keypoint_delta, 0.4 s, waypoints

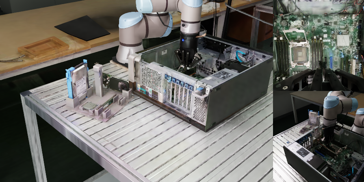R 209 584 1263, 0 100 0, 67 0 -74, 3. Camera 694, 0 47 88, 100 0 0

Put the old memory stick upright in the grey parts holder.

R445384474504500500501500509
